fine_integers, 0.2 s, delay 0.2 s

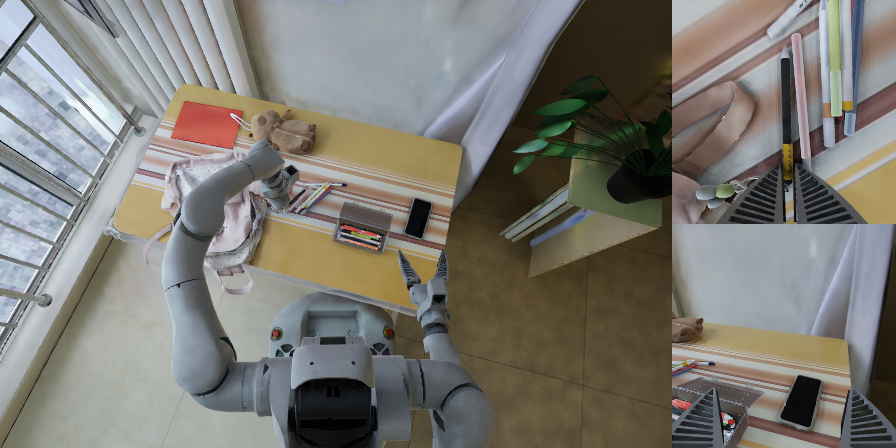R 335 -265 198, 93 -1 -38, 0 -100 1, 119. L 553 182 16, 0 0 -100, -71 -70 0, 9. Camera 52 2 1277, 33 -1 -94, -1 -100 1
33458,-26529,19767,26008,7,17486,11855,55338,18175,1554,-28996,12065,-79,926

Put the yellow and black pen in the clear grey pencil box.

33458,-26529,19767,26008,7,17486,11855,55363,18229,4625,-28996,12065,-79,0
